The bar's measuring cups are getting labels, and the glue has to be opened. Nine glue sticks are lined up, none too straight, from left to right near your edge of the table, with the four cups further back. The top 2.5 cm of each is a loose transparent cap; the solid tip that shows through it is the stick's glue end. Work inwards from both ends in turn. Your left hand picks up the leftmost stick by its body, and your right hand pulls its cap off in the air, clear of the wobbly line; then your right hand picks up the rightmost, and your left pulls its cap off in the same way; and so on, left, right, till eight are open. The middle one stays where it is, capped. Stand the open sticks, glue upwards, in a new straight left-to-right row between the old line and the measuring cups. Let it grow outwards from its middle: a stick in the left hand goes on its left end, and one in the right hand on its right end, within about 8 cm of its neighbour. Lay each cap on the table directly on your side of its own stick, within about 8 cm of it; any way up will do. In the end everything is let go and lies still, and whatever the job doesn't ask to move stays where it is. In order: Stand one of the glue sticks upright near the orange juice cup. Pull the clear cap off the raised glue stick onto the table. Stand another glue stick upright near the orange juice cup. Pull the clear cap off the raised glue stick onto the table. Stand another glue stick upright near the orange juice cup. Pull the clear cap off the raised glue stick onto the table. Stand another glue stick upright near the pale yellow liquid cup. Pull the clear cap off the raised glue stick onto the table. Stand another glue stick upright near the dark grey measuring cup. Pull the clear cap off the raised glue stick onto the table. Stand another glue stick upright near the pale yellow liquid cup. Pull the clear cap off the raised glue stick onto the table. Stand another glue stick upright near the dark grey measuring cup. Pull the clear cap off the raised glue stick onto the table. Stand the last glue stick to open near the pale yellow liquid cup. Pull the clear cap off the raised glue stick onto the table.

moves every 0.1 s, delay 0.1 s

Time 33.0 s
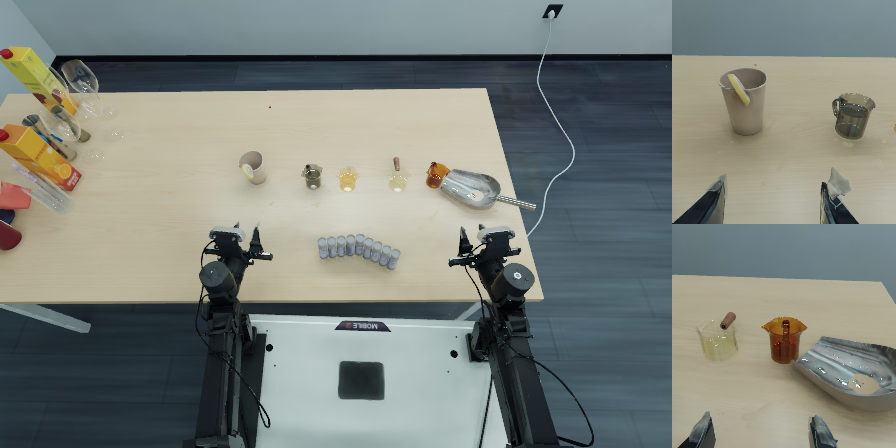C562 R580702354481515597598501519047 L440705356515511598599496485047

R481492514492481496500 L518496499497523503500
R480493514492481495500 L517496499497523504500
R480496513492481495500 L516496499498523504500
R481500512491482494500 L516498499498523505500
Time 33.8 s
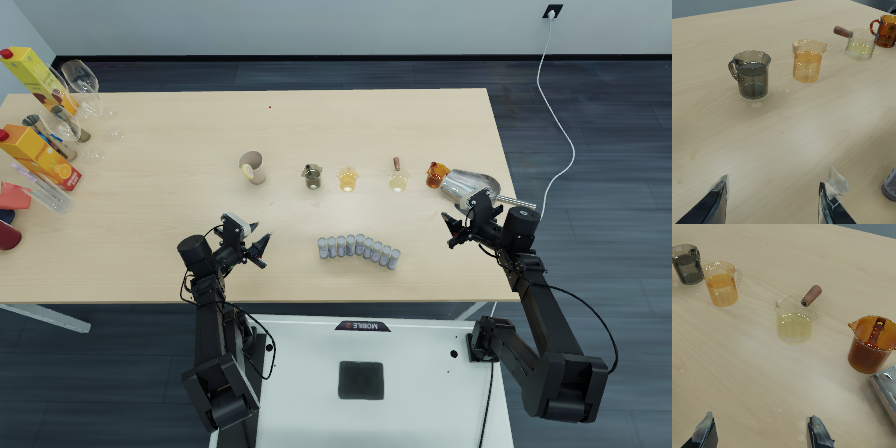C562 R567700365445541573580501560045 L450708355561528574578496437046

R481505508492481491500 L518508493497522505500
R481506507492481491500 L520510491498523505500
R481507506492481491500 L521511491499523505500
R481508505493480491500 L522512490499523505500
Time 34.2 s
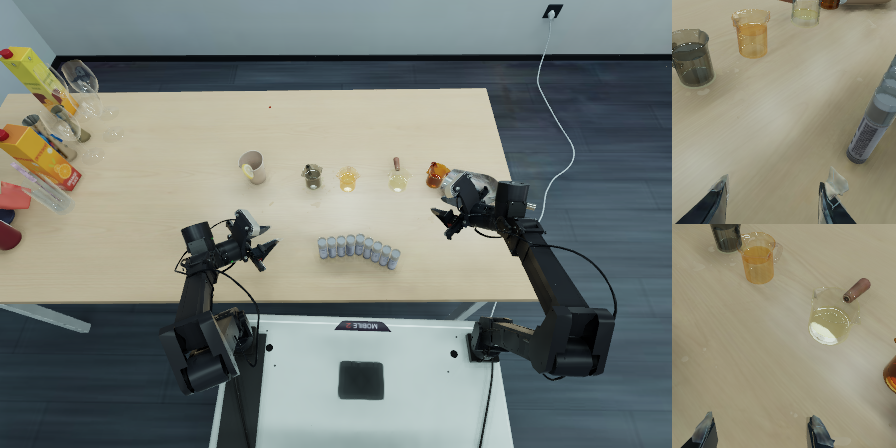C562 R561701370436555554565501576045 L456713353576537554559496420046

R482508504493480491500 L522512490499522505500
R483508503494482491500 L521513490500520505500
R486507502495485492500 L517513491500517505500
R490506501496488493500 L513510493500513504500
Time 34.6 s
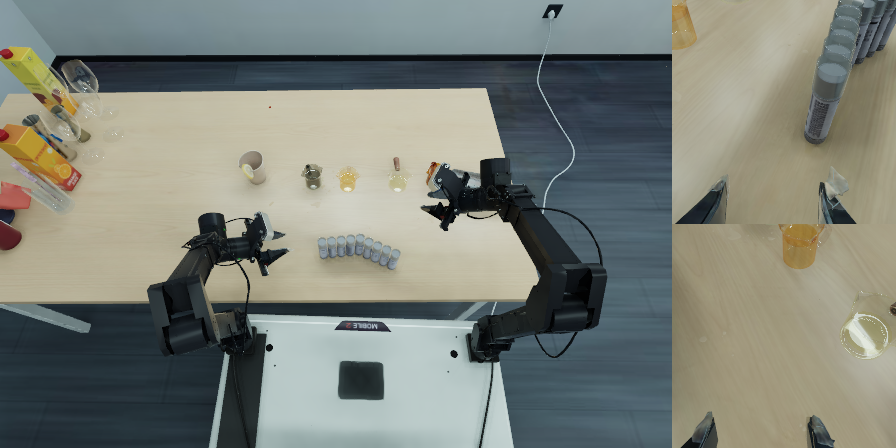C562 R555703373433564536548501588045 L463718350584543534539497408046

R493505500497491494500 L510507495500510503500
R495504499498493496500 L509505496500508502500
R496503499498494496500 L508504496500507502500
R496503500498495497500 L507503497500506501500
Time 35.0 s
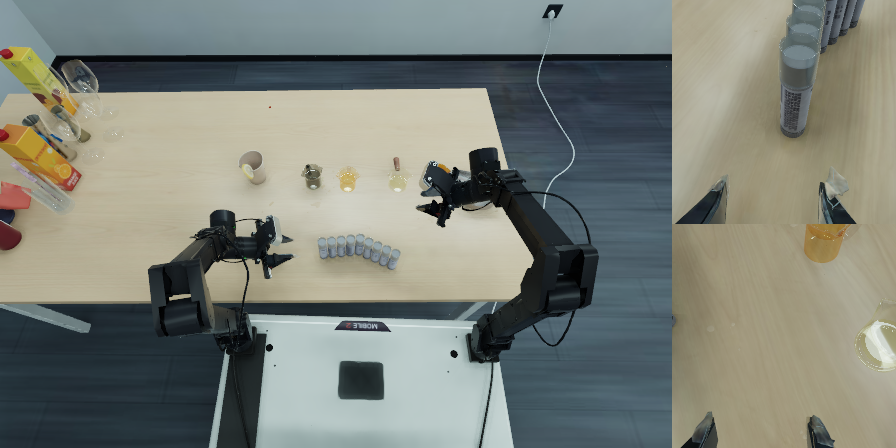C562 R551705374434571525536500593045 L467723348586548521524499403046

R497502499498496498500 L505502498499504501500
R497502499498496498500 L505501498499504500500
R497502499498496497500 L505502497499505500500
R496502499498496497500 L505502497499505501500
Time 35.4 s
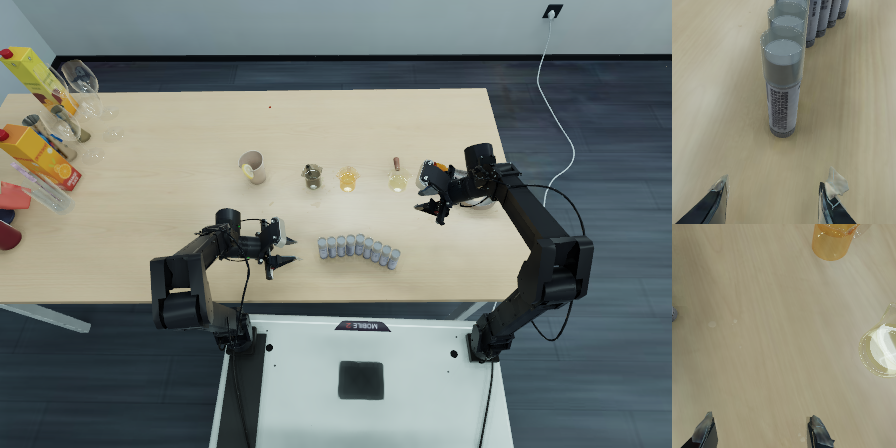C562 R550706375435572522532501595045 L469724347586549516519499402046

R498501498498497498500 L503500498
R500500498 L502498499
R500500497 L501498500
R500500497 L501497500
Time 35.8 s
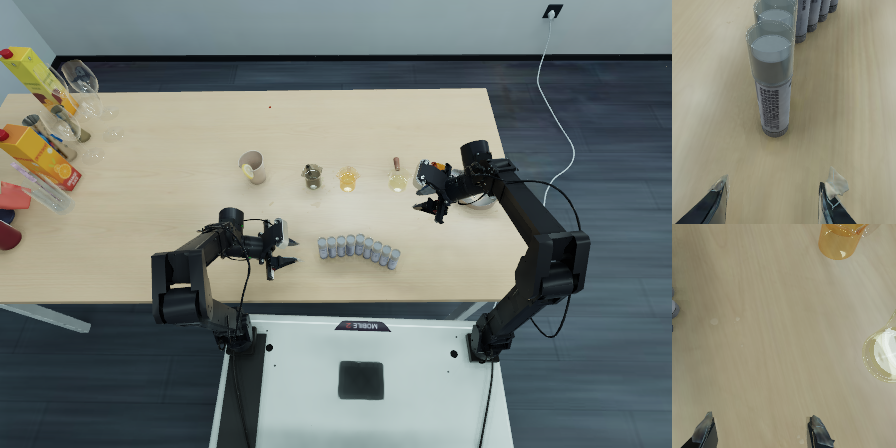C562 R549706375436574519528501596045 L470726346585551513515499401046

R500500498 L501497500
R500500498 L501497500
R500500498 L501497500
R500500498 L501497500
R500500497 L501497500
R500500498 L501498499
L501498499
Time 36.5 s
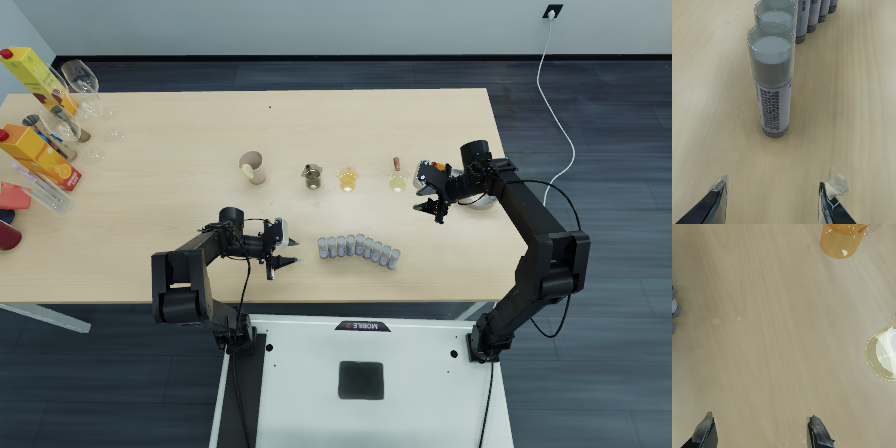C562 R549706375436574518528501596045 L470725346585551512515498401046

hold
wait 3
R494498500500498499500 L510501503
R488496501500496499500 L520504505
R481495502499493497500 L528507508
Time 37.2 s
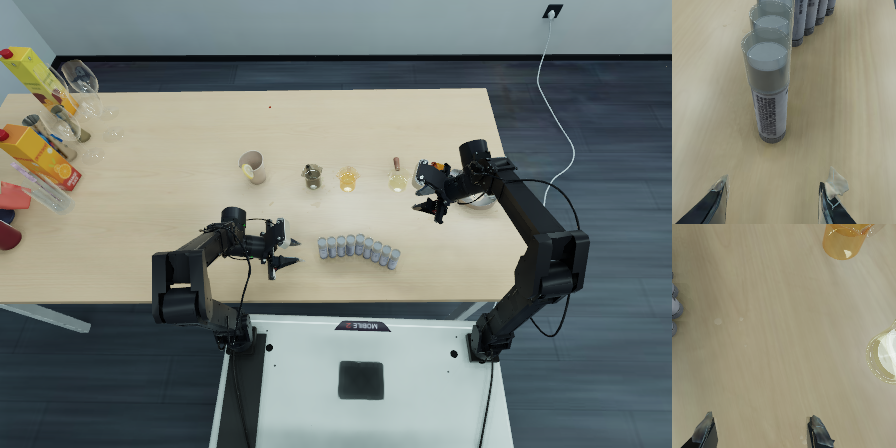C562 R548706375436575517527501596045 L473726346586550511514498401046

R477495503499492496500 L531509511
R473494502499491495500 L527508512
R471493502499490495500 L523508512500497500500
R471494502498491495500 L517506510500497500500
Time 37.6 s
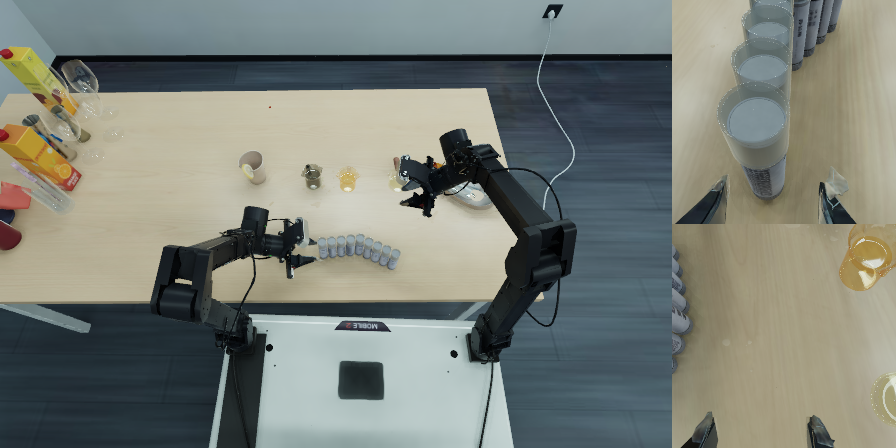C562 R538703377438578509515500599045 L484728348586550510513498401046

R473495501498492495500 L513505508
R476498501499494496500 L506503506501498501460
R478499500499495497500 L501503504501498501460
R482501500499497498500 L499502502500498501468
